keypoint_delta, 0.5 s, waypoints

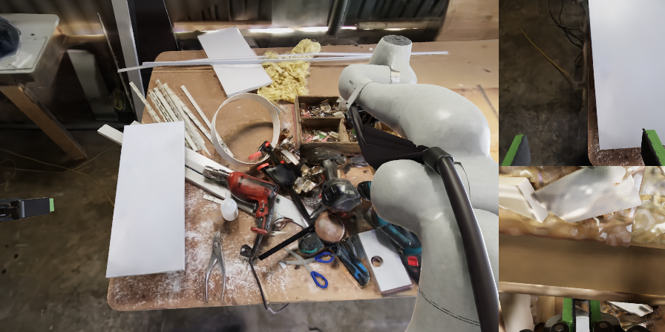R 378 835 603, 1 100 -9, 99 0 13, 13. L -410 505 196, -2 89 46, 100 -1 7, 87. Camera 886, 0 88 48, 100 0 0

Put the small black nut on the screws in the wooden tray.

R500500500488501498511501501 L500500500457500497543500503
